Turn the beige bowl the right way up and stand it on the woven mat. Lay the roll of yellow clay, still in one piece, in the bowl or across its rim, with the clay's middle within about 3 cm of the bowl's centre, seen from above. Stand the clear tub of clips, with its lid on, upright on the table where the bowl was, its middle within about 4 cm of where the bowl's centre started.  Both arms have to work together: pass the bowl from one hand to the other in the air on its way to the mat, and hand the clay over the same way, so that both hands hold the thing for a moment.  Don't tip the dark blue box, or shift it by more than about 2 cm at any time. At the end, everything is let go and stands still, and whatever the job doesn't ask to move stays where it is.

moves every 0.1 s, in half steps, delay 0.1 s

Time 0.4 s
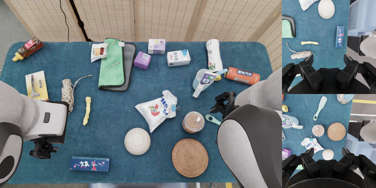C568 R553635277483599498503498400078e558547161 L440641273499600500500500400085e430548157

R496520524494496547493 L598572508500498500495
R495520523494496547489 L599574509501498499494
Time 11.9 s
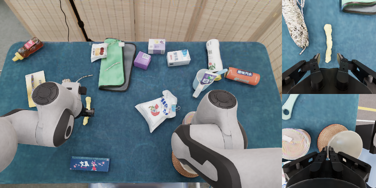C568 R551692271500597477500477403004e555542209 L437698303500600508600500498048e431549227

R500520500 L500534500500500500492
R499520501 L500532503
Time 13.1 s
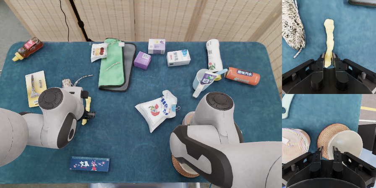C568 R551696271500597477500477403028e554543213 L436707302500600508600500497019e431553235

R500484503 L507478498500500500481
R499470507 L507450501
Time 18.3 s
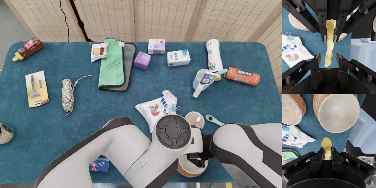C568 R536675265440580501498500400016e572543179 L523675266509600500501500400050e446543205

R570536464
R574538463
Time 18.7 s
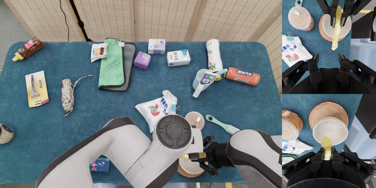C568 R549682258441580501498500400016e571543181 L524675266509600500501500400055e446543205

R524526490
R514526494
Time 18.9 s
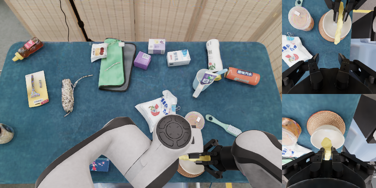C568 R553685256441580501498500400016e571542185 L524675266509600500501500400055e446543205

R503528500
R500528503e480496561
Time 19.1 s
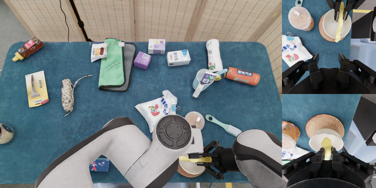C568 R554688255440580501498500400016e571542189 L523675266509600500501500400055e446543205

R502520504
R502512504
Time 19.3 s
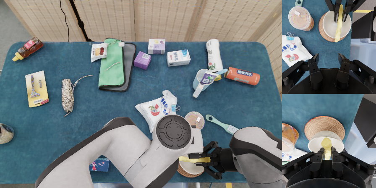C568 R554691255441581501498500400016e569542194 L523675266509600500501500400055e446543205

R500502503501500501522
R501500501500500500522
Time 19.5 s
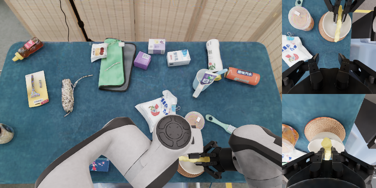C568 R554691256441580501498500400016e568542197 L523675266509600500501500400055e446543205

R501500501500500500522
R501500501500500500514
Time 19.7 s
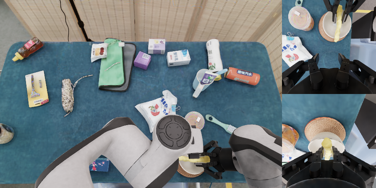C568 R554691256440580501498500400029e568542197 L523675266509600500501500400055e446543205

R507472501500500500506 L527502495497500497500
R514446500 L552504489497500494500
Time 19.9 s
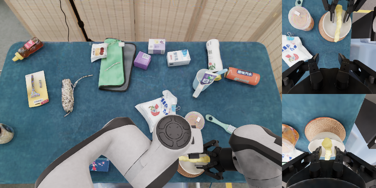C568 R554691256441580501498500400038e569542195 L524675266509600500501500400055e447543205

R551434496498500496500 L587506481494500489500
R585448487494500492500 L600508479493500487500
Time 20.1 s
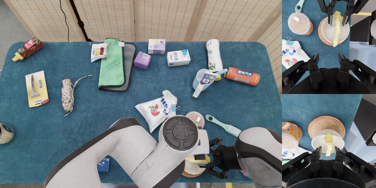C568 R557685257441581501498500400038e570542186 L531675265512599499501499400055e449544207

R613476486490498487505 L611508479491498486500
R621488492490496487505 L617508479490498485500
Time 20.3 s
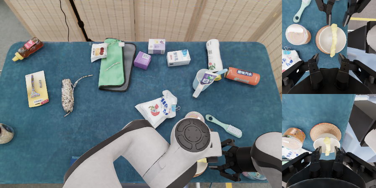C568 R567680255444583500498499400039e569543180 L541675262517599497501496400055e453546211

R628500487488496486506 L621508477491498483500
R630498489490496487500 L620508476491498483500
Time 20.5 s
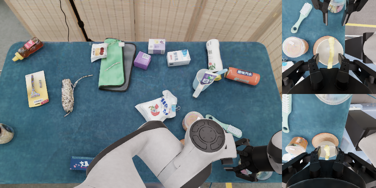C568 R580680254448586496499495400044e569542183 L554676260522597494501493400055e457549215

R629494490490498487505 L620506476493498485500
R626496487490498487500 L620506476490500485500
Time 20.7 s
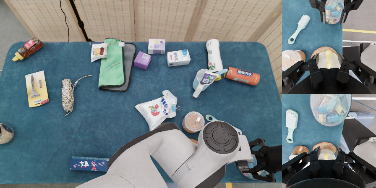C568 R594679253453588493499492400047e569542190 L566677257528596491501491400055e462553220

R626496487490496487505 L620506479490500485500
R627496489490496487500 L620508479491498483500
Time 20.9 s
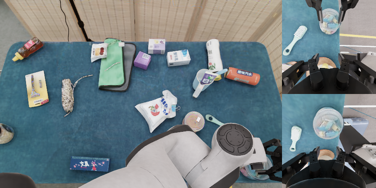C568 R607679252458590490499488401050e570542197 L578677254533594488501488401055e468557223

R614508490491496489505 L604522481494498486500
R599520492493498490500 L586534482494498489500
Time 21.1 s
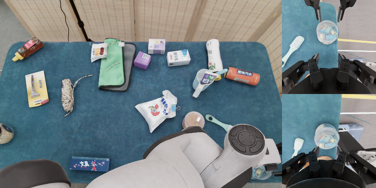C568 R620679251462592486500485401053e571543205 L590679252539591486501485401055e473563227

R554540496496500496500 L548546496497500494500
R525550499 L521548504
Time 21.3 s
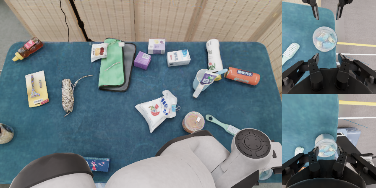C568 R629682250465592484500483402055e573545214 L598683250542590485500483401055e478568229

R501534501 L503526503
R501512501e506502503 L503504503
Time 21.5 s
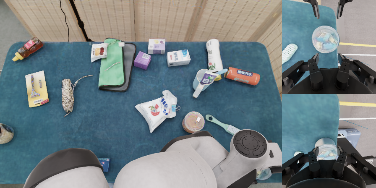C568 R631687250465592483500482402055e574547220 L599688250542590485500483401055e480571231

R500494503 L503494503
R500496497
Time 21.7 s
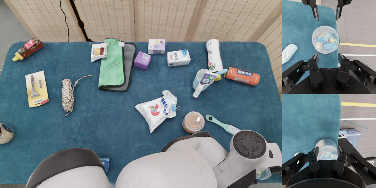C568 R631687251465592484500483402055e574548221 L599687250542589485500483401055e480571231

hold
hold
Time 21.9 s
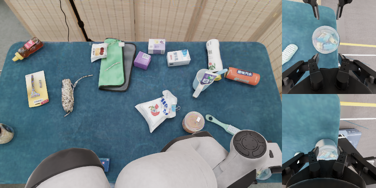C568 R631687250465592484500483401055e574548220 L599687250542590485500483401055e480571231

hold
hold
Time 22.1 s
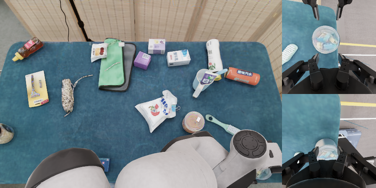C568 R631687250465592484500483402055e574548220 L599687250542590485500483401055e480571231

hold
hold
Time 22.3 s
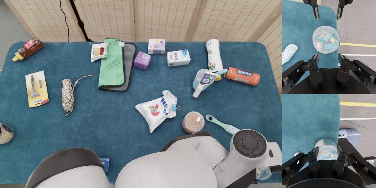C568 R631687250465592484500482402055e574548220 L599687250542590485500483401055e480571231

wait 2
R503518500 L501520499
R504538501 L503542500
R504558501 L504556501
